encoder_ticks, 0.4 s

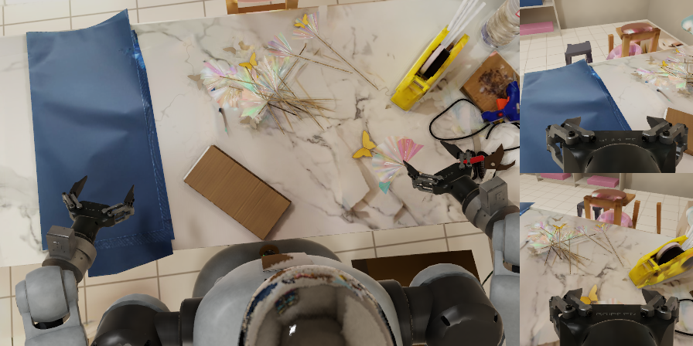R joints -120 66 71 132 19 -33 -42, 298 -337 176, 72 29 -63, 38 -93 0, 92. L joints 129 -72 -74 -136 -27 30 31, 295 341 185, 77 -22 -60, -27 -96 -1, 102. Camera 89 39 1271, 17 -2 -98, -9 -100 0
681,2801,2859,3550,2267,1678,1568,92,3520,1234,1210,501,1739,2393,2401,102

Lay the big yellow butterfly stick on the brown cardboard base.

657,2612,2847,3454,2257,1714,1514,61,3520,1234,1210,501,1739,2393,2401,102
